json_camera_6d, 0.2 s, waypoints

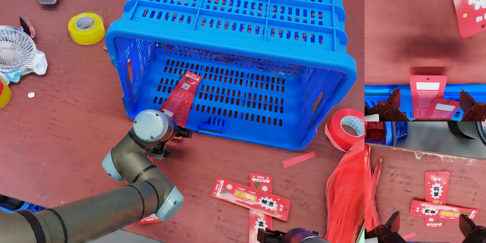R 251 276 782, 6 14 99, -99 -12 7, 88. L -36 27 1050, 13 6 99, -97 -20 14, 87. Camera 965, 0 -54 -84
{"right": {"position": [0.251, 0.276, 0.782], "rotation": [-0.127, 0.983, -0.135, -0.990, -0.118, 0.073], "gripper": 0.088}, "left": {"position": [-0.036, 0.027, 1.050], "rotation": [-0.207, 0.978, -0.030, -0.970, -0.201, 0.136], "gripper": 0.087}}

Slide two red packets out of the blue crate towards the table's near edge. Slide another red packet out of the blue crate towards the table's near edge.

{"right": {"position": [0.251, 0.276, 0.782], "rotation": [-0.127, 0.983, -0.135, -0.990, -0.118, 0.073], "gripper": 0.088}, "left": {"position": [-0.035, 0.024, 1.052], "rotation": [-0.211, 0.977, -0.038, -0.969, -0.204, 0.138], "gripper": 0.088}}
